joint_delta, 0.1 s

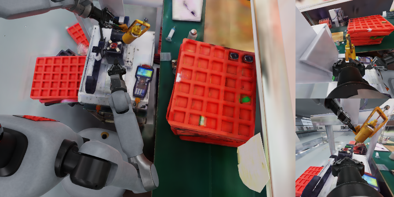R joints -75 63 6 118 24 -31 9, 508 -83 164, 86 35 -37, 38 -93 -1, 0. L joints -39 -69 95 -71 -82 15 35, 620 -99 291, 19 -68 -71, -98 -14 -13, 17. Camera 68 -357 1116, 27 5 -96, 24 -97 1

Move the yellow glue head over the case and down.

L495519514495510503501483
